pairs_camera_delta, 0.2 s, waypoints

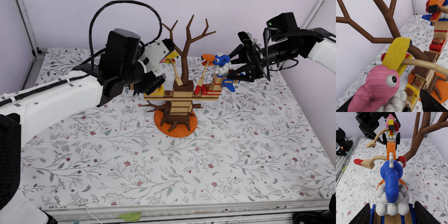R 185 -133 719, -94 27 21, -9 -78 62, 64. L -39 -130 677, 45 -27 85, 59 81 -6, 80. Camera 699, 15 -62 -77

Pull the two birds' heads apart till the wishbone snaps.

R: position x=-1 y=+1 z=-3 rotation rx=+0.3 ry=-0.9 rz=-0.9 grip=+1 | L: position x=+0 y=-5 z=-10 rotation rx=+2.1 ry=+0.4 rz=+0.1
